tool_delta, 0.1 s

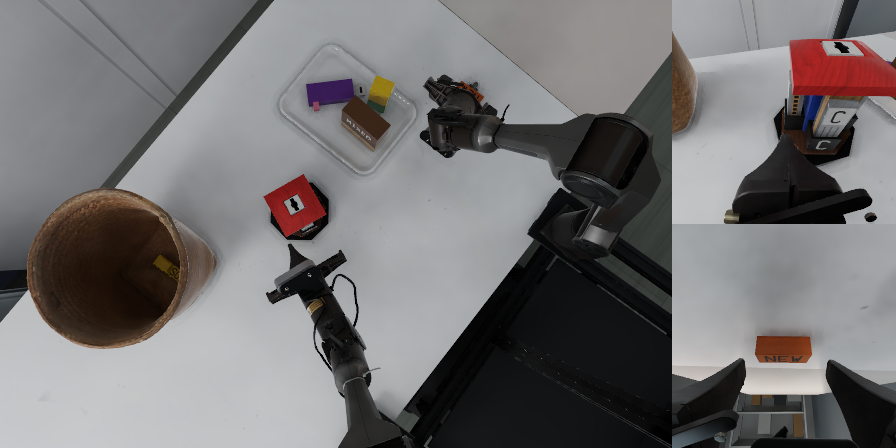R 273 894 334, 39 75 54, -81 0 59, 84. L -86 869 13, -45 47 76, 87 1 50, 0. Camera 938, 0 100 7, 100 0 0

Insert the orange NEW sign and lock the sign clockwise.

R500497514501499500500 L500500500
